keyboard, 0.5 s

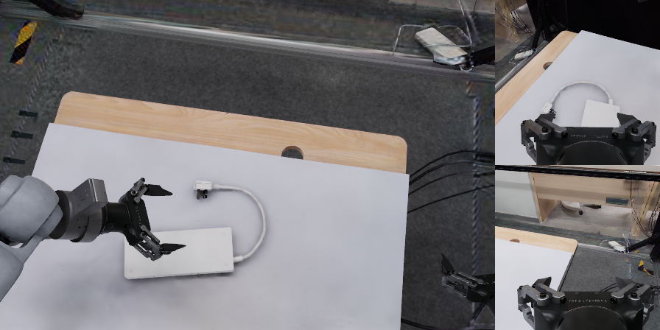R 391 986 258, -8 59 81, 99 0 10, 102. L -125 998 316, 68 70 20, 28 -1 -96, 102. Camera 1130, 0 92 39, 100 0 0

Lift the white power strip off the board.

L> a11 f33 s37 k2 e9 j13
